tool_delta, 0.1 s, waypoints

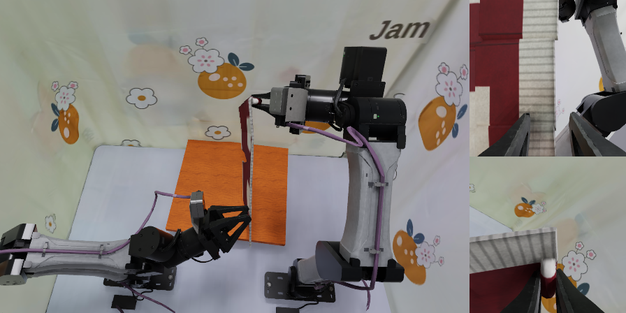R 55 406 373, -92 24 31, 4 -73 68, 11. L 32 563 201, 86 -37 35, 5 -62 -78, 33. Camera 916, 2 85 52, 100 -2 0

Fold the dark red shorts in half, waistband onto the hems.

R501500500500500500489 L499500500500500501501
